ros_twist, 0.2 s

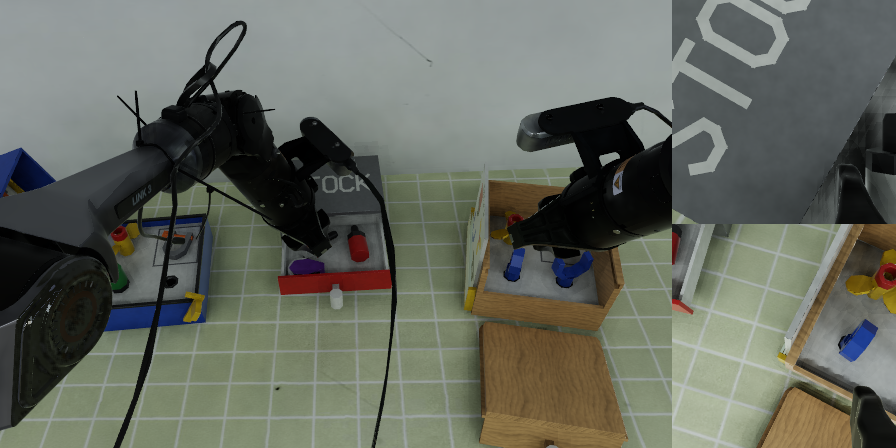R 380 -155 164, 48 15 -86, 27 -96 -1, 20. L 477 86 60, 19 -30 -94, -85 -53 -1, 32. Camera 24 42 581, 67 2 -74, -1 -100 -4

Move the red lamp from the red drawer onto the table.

right_twist: {linear: {x: 0.126, y: 0.226, z: 0.055}, angular: {x: 0.38, y: -0.08, z: -0.22}}
right_gripper: {position: 0.025}
left_twist: {linear: {x: -0.076, y: 0.138, z: 0.101}, angular: {x: 0.02, y: 0.03, z: 0.66}}
left_gripper: {position: 0.031}
